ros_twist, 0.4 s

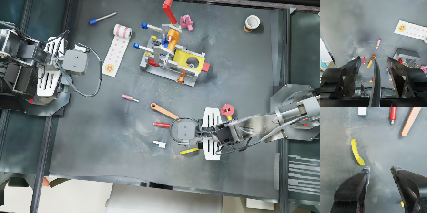R -127 -104 99, -1 29 -96, 100 6 0, 33. L -18 271 249, -3 -34 -94, 100 -1 -3, 48. Camera -196 22 919, 19 1 -98, 9 -100 1

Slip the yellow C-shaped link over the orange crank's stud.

right_twist: {linear: {x: -0.036, y: -0.017, z: -0.041}, angular: {x: -0.01, y: -0.01, z: 0.29}}
right_gripper: {position: 0.033}
left_twist: {linear: {x: -0.032, y: 0.028, z: 0.004}, angular: {x: 0.21, y: -0.02, z: 0.01}}
left_gripper: {position: 0.049}
